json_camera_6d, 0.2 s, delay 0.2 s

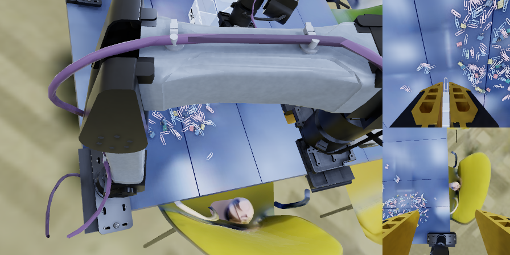R 191 34 455, 7 32 95, 21 92 -33, 93. L 96 -230 775, -34 56 76, -92 -2 -40, 6. Camera 626, 38 -40 -84
{"right": {"position": [0.191, 0.034, 0.455], "rotation": [0.975, -0.220, 0.000, 0.208, 0.922, -0.325], "gripper": 0.093}, "left": {"position": [0.096, -0.230, 0.775], "rotation": [0.205, 0.831, -0.517, -0.918, -0.020, -0.396], "gripper": 0.006}}

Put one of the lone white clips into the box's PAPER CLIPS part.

{"right": {"position": [0.191, 0.034, 0.455], "rotation": [0.975, -0.220, 0.000, 0.208, 0.922, -0.325], "gripper": 0.093}, "left": {"position": [0.084, -0.310, 0.796], "rotation": [0.158, 0.910, -0.383, -0.909, -0.018, -0.417], "gripper": 0.003}}
